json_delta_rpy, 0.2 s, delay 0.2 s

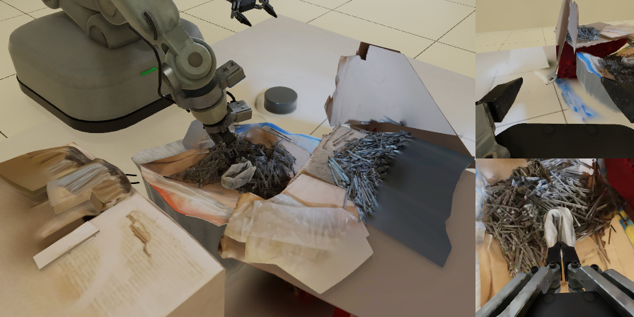R 567 -227 249, 8 30 -95, 97 -25 0, 4. L 301 211 381, 95 -15 -27, -17 -99 -3, 101. Camera 1093 -807 906, -51 58 -64, 75 67 1

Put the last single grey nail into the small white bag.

{"right": {"position": {"x": 0.5, "y": -0.1, "z": -15.7}, "rotation": {"roll": 0.1, "pitch": -0.1, "yaw": 4.3}, "grip": 0.00}, "left": {"position": {"x": 0.4, "y": 1.3, "z": 0.3}, "rotation": {"roll": 0.0, "pitch": 0.0, "yaw": 0.3}}}
